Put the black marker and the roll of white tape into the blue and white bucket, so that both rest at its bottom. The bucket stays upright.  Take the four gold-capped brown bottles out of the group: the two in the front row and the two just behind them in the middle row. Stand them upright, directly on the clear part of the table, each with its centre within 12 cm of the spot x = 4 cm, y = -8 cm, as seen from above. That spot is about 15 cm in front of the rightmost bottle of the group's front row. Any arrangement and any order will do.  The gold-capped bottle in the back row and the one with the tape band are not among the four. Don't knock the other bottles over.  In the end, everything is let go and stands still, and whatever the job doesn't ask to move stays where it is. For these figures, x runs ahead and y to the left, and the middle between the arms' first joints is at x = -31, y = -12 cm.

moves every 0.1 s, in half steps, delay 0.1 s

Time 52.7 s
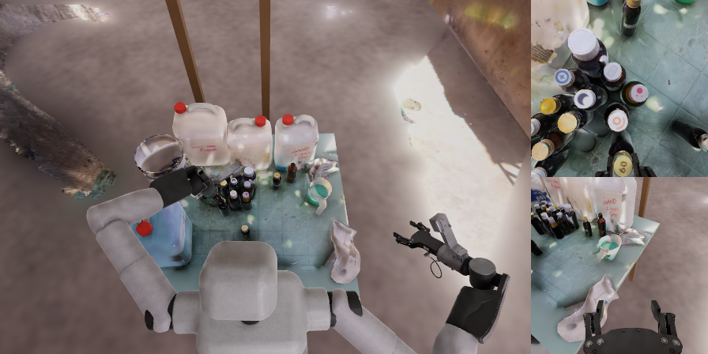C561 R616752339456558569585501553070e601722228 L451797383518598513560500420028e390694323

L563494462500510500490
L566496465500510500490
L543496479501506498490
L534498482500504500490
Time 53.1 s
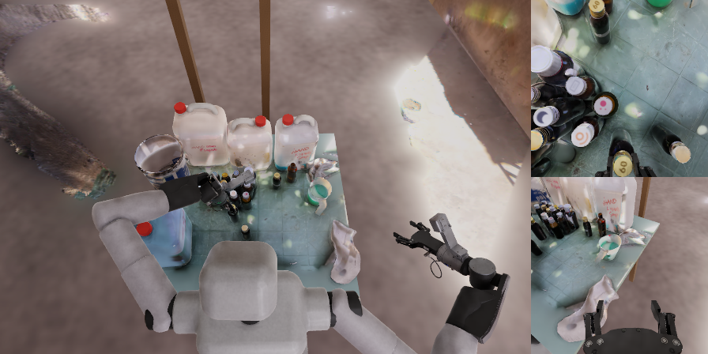C561 R616752339456558569585501553070e601722228 L462796376518598512556500417028e393694325

L537498485500504500490
L544498480498506499490
L526498488
L521500492
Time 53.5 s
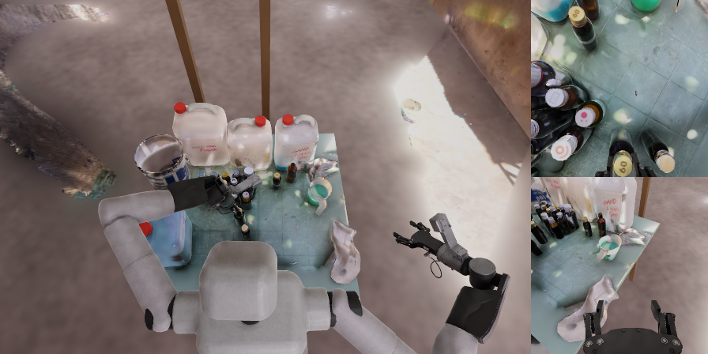C561 R616752339456558569585501553070e601722228 L468796372519598511554499416028e395694327

L519504493503502500490
L521504492
L518504492
L514500496
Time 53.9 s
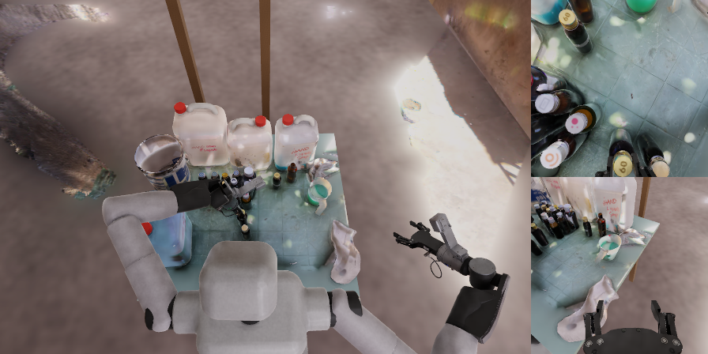C561 R616752339456558569585501553070e601722228 L471797371519598512553500415028e397695328

L510504498e512490505
L507508498e512492505
L503510500
L502506501
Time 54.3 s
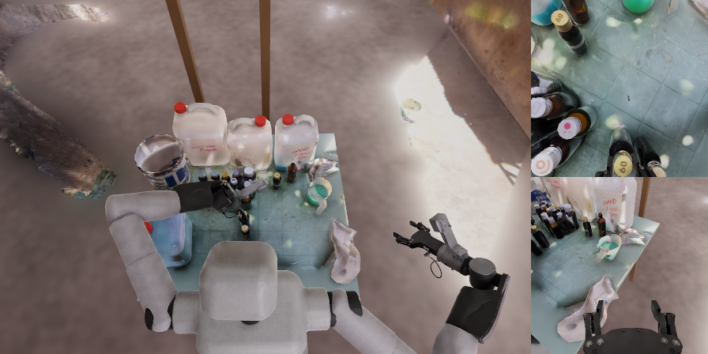C561 R616752339456558569585501553070e601722228 L473799370519597512553500415028e399694329

hold
hold
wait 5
L502500501500502500514
L502500501500502500513
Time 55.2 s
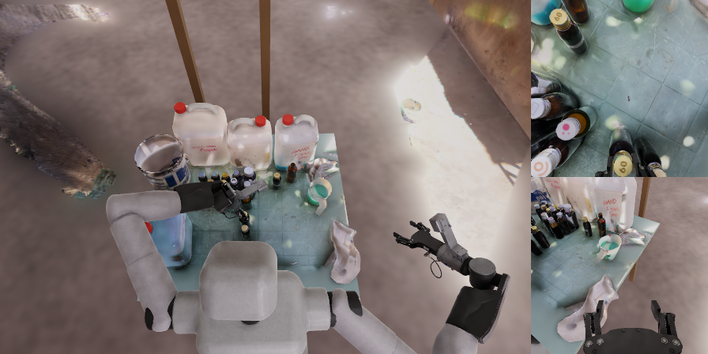C561 R616752339456558569585501553070e601722228 L473800370519597512553500415029e399694330

L500500500498500499511
hold
hold
hold
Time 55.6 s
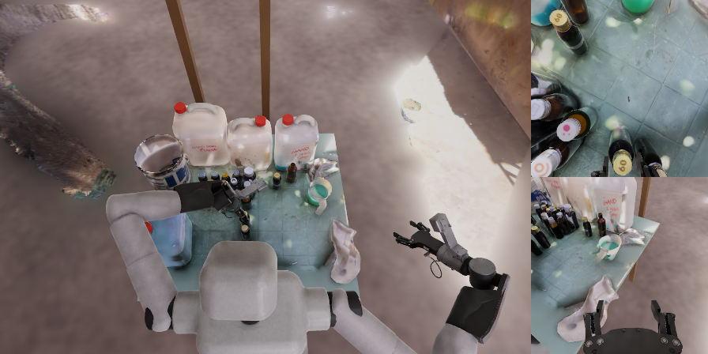C561 R616752339456558569585501553070e601722228 L473800370519597512552500415040e399694329

hold
L499470502
L497440500
L481440521
L464460538502498501500
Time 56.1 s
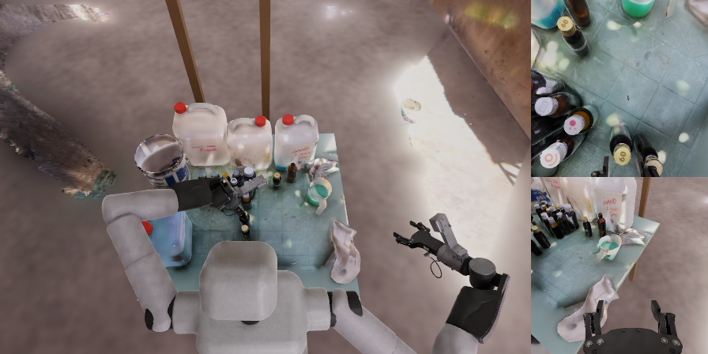C561 R616752339456558569585501553070e601722228 L472793371520597511552499415040e398691328

L451486547502494501500
L449502549
L446510546500494500500
L449510546499494502500
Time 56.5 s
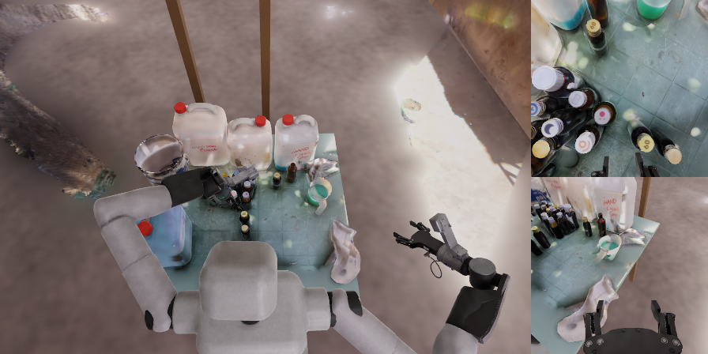C561 R616752339456558569585501553070e601722228 L464790380519597512554500416040e395690326

L449510546
L451510547500496500500
L451510547
L451510547500496500500
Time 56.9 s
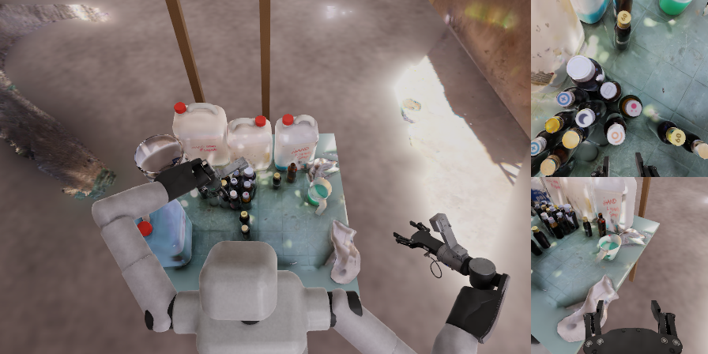C561 R616752339456558569585501553070e601722228 L454791389519597512556500417040e395690326

L451510550499494502500
L453510547
L454510550e503528508
L457510545502496501500e501532508
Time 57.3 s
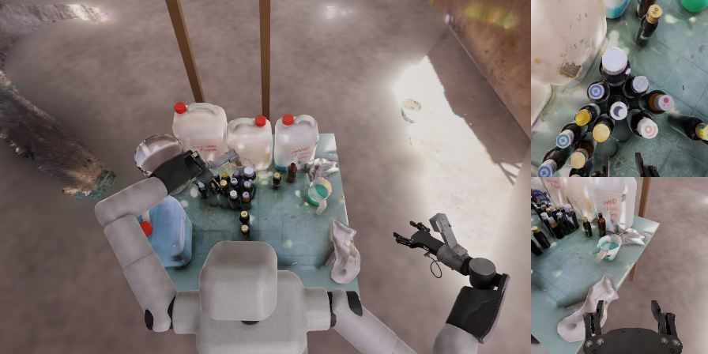C561 R616752339456558569585501553070e601722228 L444793399518598512557500418040e396692327

L476508527
L480504523
L480504525
L479506524
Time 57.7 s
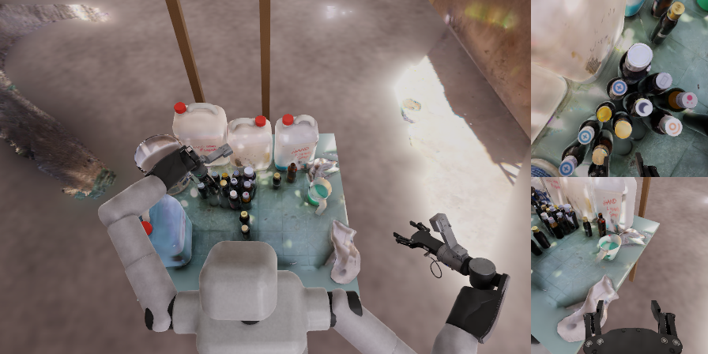C561 R616752339456558569585501553070e601722228 L439794406519597513559500419040e397696328

L483506517
L491504511e500516503
L492504509e500518503
L496504507
